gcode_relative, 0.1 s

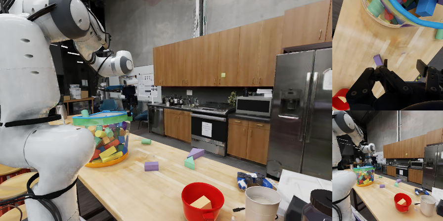R 512 176 293, 8 -4 -100, 96 27 7, 66. Camera -175 -472 459, 84 51 -16, 51 -86 -3

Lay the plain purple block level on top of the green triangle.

G91 G1 X-1.7 Y-9.6 Z-10.3 A-0.1 B0.2 C0.9 S66.3
